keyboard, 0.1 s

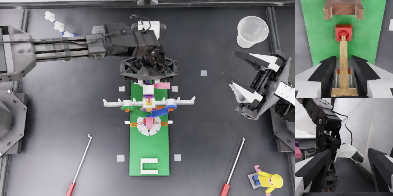R 176 521 227, -86 -21 47, 51 -20 84, 45. L -5 719 255, -1 99 -11, 100 1 0, 19. Camera 800, -1 96 29, 100 1 0

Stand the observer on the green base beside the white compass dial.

-
